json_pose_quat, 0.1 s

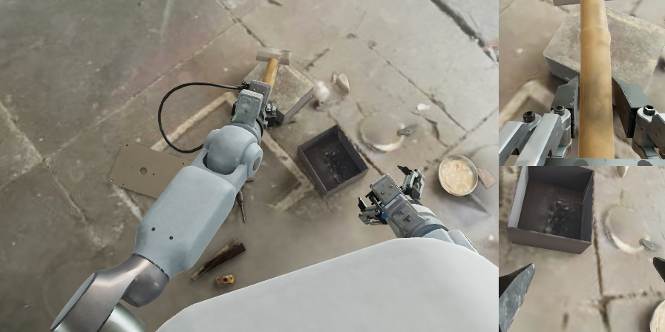R 282 -324 132, 64 -8 -76, 31 -88 36, 101. L 546 -156 110, 57 -39 -72, -57 -82 0, 29. Camera 94 21 1195, 28 -9 -96, -31 -95 0
{"right": {"position": [0.282, -0.324, 0.132], "rotation": [0.120, 0.914, 0.212, 0.324], "gripper": 0.101}, "left": {"position": [0.546, -0.156, 0.110], "rotation": [0.110, 0.885, -0.275, 0.359], "gripper": 0.029}}

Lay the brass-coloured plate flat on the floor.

{"right": {"position": [0.277, -0.364, 0.133], "rotation": [0.115, 0.933, 0.140, 0.309]}, "left": {"position": [0.548, -0.178, 0.095], "rotation": [0.113, 0.885, -0.277, 0.357], "gripper": 0.000}}
